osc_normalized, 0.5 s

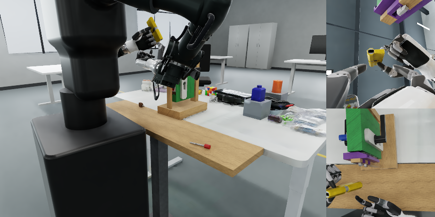R 258 -25 329, 48 53 70, -12 83 -55, 45, tips -3 103 205, -4 168 213, -13 120 143, -34 125 145, -52 130 146. L 276 22 413, -11 -90 43, 97 1 26, 10, tips 11 121 204, 12 152 207, 20 120 144, 41 126 145, 59 131 145. Camera -231 -769 348, 55 78 -30, 81 -58 -1

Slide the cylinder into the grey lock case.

[-0.001, -0.002, -0.003, 0.000, 0.003, -0.002, 0.02, 0.000, 0.000, 0.000, 0.000, 0.000, 0.000, 0.000, 0.000, 0.000, 0.000, 0.000, 0.000, 0.000, 0.000, 0.000, -0.085, 0.011, -0.064, -0.071, -0.007, 0.053, 1.00, 0.000, 0.000, 0.000, 0.000, 0.000, 0.000, 0.000, 0.000, 0.000, 0.000, 0.000, 0.000, 0.000, 0.000, 0.000]
